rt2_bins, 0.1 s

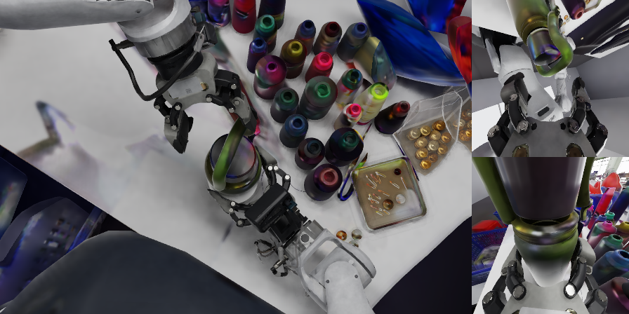R 325 69 117, 27 96 0, 96 -27 -1, 97. L 333 93 291, -30 -61 -73, 62 -71 33, 85. Camera 198 -12 1013, 16 9 -98, 50 -86 0

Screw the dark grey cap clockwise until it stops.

0 128 128 128 128 128 128 93 128 125 127 138 121 122 72
